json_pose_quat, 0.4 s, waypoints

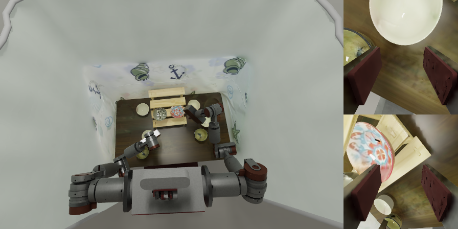R 464 -156 217, 24 33 -91, -59 -69 -41, 42. L 303 141 128, 5 10 -99, 56 -83 -5, 42. Camera 74 -34 1425, 32 0 -95, -4 -100 -1
{"right": {"position": [0.464, -0.156, 0.217], "rotation": [0.200, -0.918, 0.336, -0.060], "gripper": 0.042}, "left": {"position": [0.303, 0.141, 0.128], "rotation": [0.039, -0.955, -0.290, -0.039], "gripper": 0.042}}

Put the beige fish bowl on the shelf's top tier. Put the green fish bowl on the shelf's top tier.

{"right": {"position": [0.464, -0.154, 0.215], "rotation": [0.198, -0.919, 0.335, -0.055]}, "left": {"position": [0.242, 0.166, 0.097], "rotation": [0.112, -0.978, -0.177, 0.020]}}
